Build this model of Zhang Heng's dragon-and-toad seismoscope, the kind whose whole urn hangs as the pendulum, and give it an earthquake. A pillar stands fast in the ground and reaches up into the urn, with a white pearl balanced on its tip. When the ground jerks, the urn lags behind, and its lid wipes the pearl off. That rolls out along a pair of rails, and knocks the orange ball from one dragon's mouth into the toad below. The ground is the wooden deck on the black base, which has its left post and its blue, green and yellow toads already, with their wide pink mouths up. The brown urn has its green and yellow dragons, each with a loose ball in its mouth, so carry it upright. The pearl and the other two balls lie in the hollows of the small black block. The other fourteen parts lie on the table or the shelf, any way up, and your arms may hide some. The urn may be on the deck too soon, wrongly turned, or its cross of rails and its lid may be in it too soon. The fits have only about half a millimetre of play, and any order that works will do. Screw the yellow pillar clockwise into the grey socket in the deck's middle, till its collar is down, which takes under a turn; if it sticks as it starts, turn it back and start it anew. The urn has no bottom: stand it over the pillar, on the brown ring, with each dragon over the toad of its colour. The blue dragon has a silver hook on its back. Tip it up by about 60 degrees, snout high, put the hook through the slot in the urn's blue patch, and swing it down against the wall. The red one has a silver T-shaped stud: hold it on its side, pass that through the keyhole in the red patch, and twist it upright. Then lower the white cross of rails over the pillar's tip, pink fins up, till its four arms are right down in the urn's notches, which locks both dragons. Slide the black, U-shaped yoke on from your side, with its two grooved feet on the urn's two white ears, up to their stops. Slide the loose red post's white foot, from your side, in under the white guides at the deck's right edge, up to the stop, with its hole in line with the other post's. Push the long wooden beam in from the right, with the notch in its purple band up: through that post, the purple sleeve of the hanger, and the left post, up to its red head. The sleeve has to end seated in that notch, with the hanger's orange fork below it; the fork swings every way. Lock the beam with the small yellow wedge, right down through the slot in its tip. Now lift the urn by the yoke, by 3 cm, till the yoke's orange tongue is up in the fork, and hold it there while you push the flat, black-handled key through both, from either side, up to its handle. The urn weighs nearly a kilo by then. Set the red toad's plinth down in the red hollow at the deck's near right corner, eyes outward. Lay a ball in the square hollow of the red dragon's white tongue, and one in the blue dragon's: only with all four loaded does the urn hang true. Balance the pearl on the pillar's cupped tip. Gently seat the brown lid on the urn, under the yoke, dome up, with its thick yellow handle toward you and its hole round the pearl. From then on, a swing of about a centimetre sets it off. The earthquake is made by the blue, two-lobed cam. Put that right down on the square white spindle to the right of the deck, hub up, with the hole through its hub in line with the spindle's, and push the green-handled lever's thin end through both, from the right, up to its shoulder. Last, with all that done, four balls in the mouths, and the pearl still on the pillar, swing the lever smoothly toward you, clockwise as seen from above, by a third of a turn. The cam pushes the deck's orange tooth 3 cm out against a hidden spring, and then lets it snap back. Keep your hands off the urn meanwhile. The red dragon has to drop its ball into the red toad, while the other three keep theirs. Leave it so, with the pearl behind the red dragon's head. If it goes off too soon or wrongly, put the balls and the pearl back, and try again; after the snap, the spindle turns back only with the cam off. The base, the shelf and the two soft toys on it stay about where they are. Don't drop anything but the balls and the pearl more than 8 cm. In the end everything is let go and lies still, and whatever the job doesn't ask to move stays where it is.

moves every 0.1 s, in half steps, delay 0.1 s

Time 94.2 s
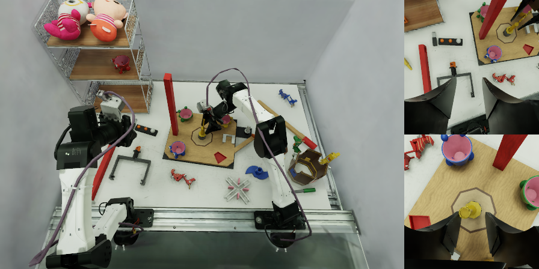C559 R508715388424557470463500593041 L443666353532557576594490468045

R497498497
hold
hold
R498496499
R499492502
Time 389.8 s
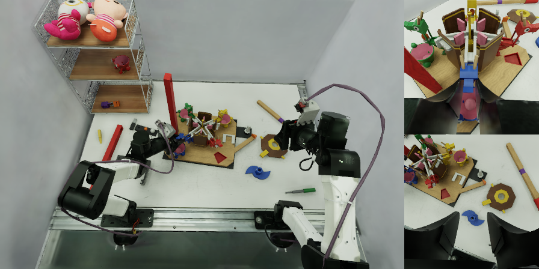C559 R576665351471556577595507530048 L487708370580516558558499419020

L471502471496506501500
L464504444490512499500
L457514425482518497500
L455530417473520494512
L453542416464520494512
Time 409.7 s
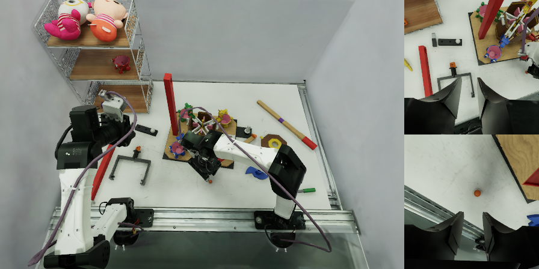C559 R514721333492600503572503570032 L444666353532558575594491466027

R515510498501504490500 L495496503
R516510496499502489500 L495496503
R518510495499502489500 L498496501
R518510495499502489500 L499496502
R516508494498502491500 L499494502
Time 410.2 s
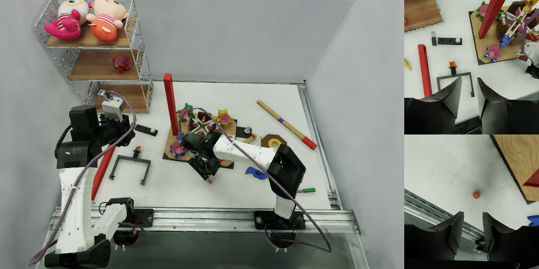C559 R514722333493600504572502569032 L444666353532558575594490467027

R514506494498502491500 L499496502
R512504493498500493500 L499496502
R510502494 L500494500
R505500495 L500494500
R502498499 L500494500
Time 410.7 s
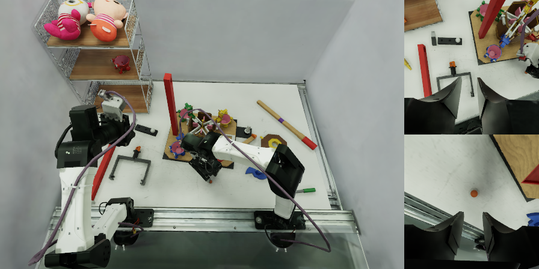C559 R516723332497600504573500568032 L444666353532558575594490468027

L500494500
L500494500
L500494500
L500496500
hold
hold
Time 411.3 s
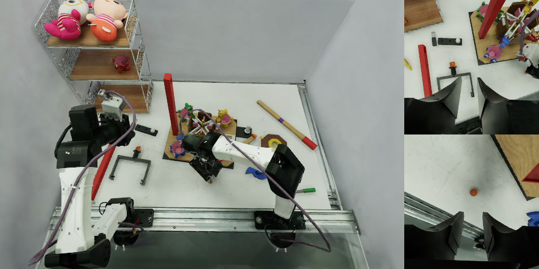C559 R516723332497600503573500568032 L444666353532558575594490468027

hold
R495502503
R493508504501500504500
R492524508
R489540509503500505500
R489556509
R489566509
R491562510
R491554510501500502500
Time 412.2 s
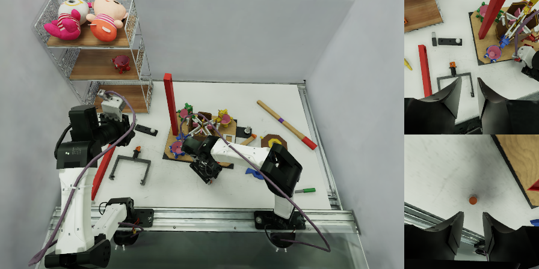C559 R517731332498600503573499568032 L444666353532558575594490467027

R489536509
R489524509
R492516506
R495510505
R496508505
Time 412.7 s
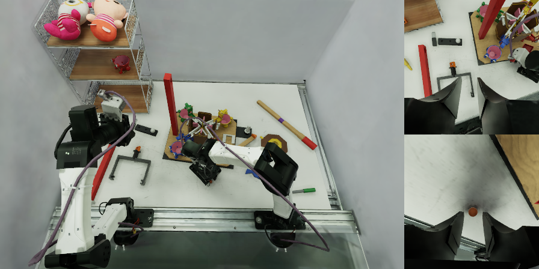C559 R516735332498600503573500568032 L444666353532558575594490467027

R496506505
R497508503
R497506503
R499504504
R499502502
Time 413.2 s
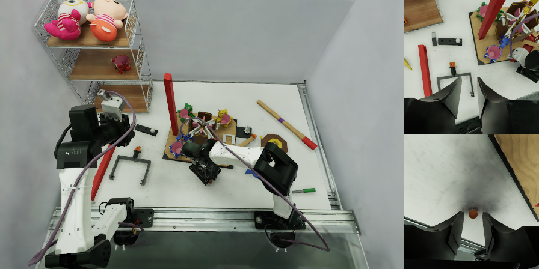C559 R516736333497600504573500568032 L444666353532558575594490467027

hold
hold
R502502501500500500468
R502502501500500500468
R502500501500500500479
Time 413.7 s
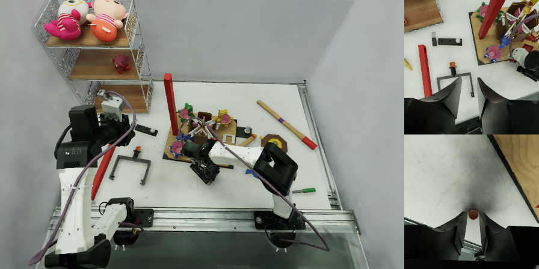C559 R516736333496600504573500568015 L444666353532558575594490467027

R500500500500500500485
R500500500500500500485
R501500498500500500485
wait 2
R502498499
R502496499499500498490
R507482498
R510468494497500495490
R507446496
R503422497
R490416506503500505490
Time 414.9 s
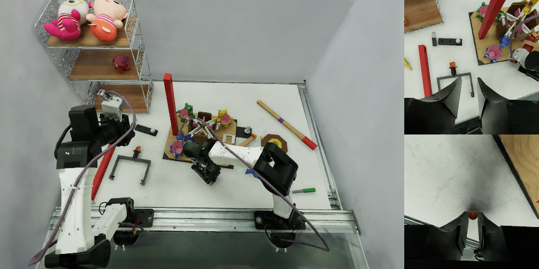C559 R517734332500600502573499568015 L444666353532558575594490468027

R490422507504500507490
R495438503504500507490
R496450501503498505490
R496460501503498505490
R493464502503500505490
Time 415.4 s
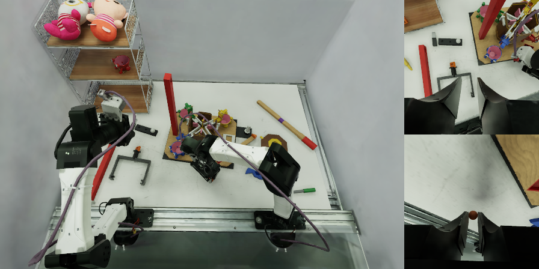C559 R517728332499600502573499569015 L444666353532557575594490468027

R493466504504500507490
R490466506504500507490
R491468504504500507490
R493476504503500505490
R498488501
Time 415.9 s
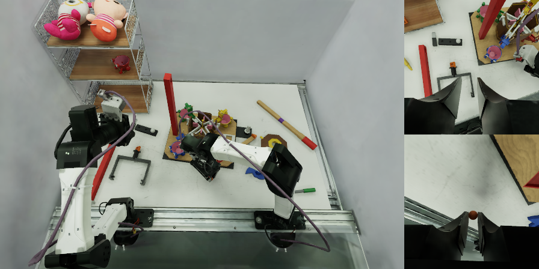C559 R515724333496600504572500569015 L444666353532557575594490468027

hold
R503506497
R501506498
R500506500
R500506500
R500506500
R500506500
R500506500
R500506500
R500506500
R499504504502494507490
R498502508506488516490
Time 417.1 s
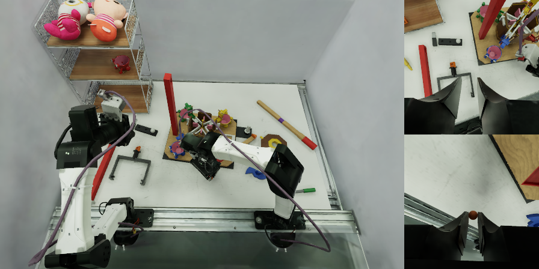C559 R515723333496600504572500569015 L444666353532557575594490468027

R512494516517476534490
R527480522530466554490
R532470542551468570490
R520466562571470580490
R492470589584486580490
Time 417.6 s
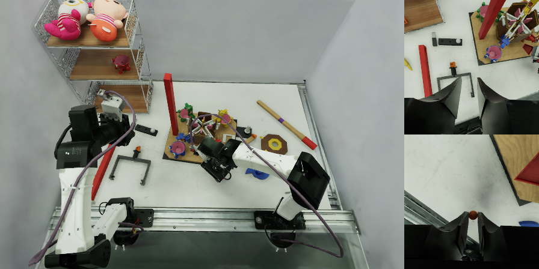C559 R527724334473595517562504579015 L444666353532557575594490468027

R470468608590500577490
R456448620592516580490
R459424623593528582490
R471394617588536585490
R480368609583542588490
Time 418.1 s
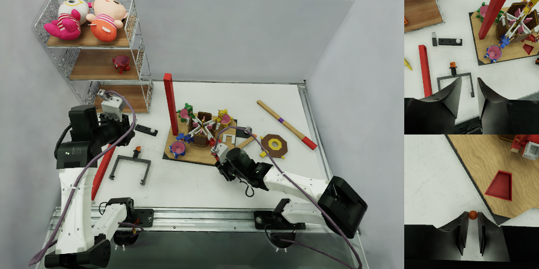C559 R528726346445564554566493575015 L444666353532557575594490468027

R490364588570540582490
R497372568557538576490
R501394548543528560490
R503414534530522548490
R503432526521514535490
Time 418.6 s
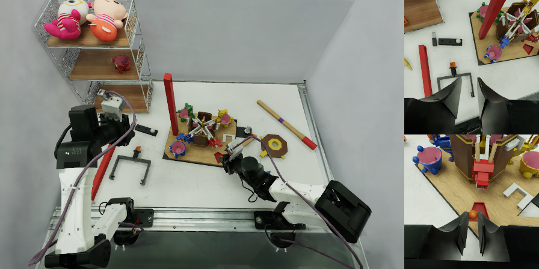C559 R528714355442527577579498561015 L444666353532557575594490468027

R503448519516510525490
R504462514512508518490
R504468509510506515490
R502472507508506515490
R502472507508506515490
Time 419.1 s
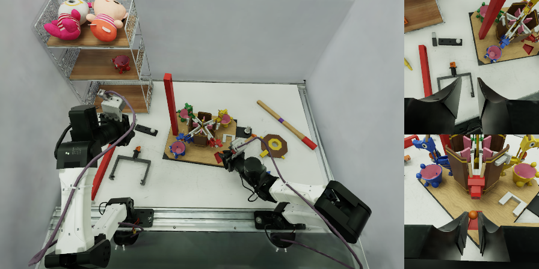C559 R528711356443521579581500559015 L444666353532557575594490468027

R502474507507506512490
R500476506507504510490
R499482504505502505490
R499492502
hold
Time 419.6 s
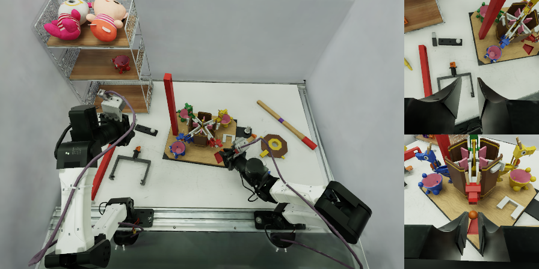C559 R528708357444515581582503557015 L444666353532557575594490468027

hold
hold
R500504500
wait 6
R498502499
hold
R495500503500498500490
R492496506
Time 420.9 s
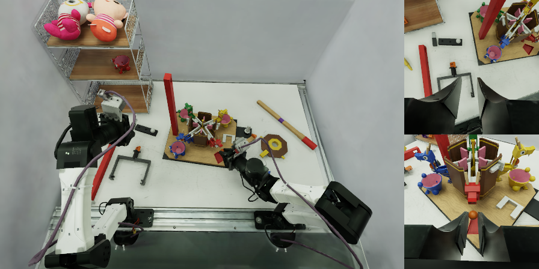C559 R529708357444516581583502556015 L444666353532557575594490468027

R491494510
R489492511
R487488511505498504490
R485484510505498505490
R487482509507498506490
